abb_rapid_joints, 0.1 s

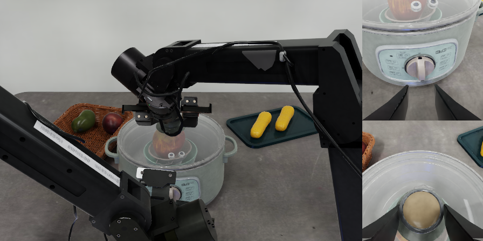R joints 55 107 96 -50 38 51, 346 2 191, 72 -8 -69, -10 -100 1, 46. L joints -86 94 48 -19 -61 -62, 177 9 101, 89 -12 -44, -14 -99 -3, 25. Camera -331 -7 581, 86 -2 -50, -2 -100 0
T_ROB_R: MoveAbsJ [55.3,107.0,96.4,-49.9,38.4,50.6], vmax, fine, tool0;
T_ROB_R: g_MoveTo 45.6;
T_ROB_L: MoveAbsJ [-85.7,94.3,47.6,-19.5,-61.3,-62.0], vmax, fine, tool0;
T_ROB_L: g_MoveTo 24.7;

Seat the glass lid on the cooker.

T_ROB_R: MoveAbsJ [55.5,107.1,96.3,-50.6,37.6,50.4], vmax, fine, tool0;
T_ROB_R: g_MoveTo 0.0;
T_ROB_L: g_MoveTo 23.9;
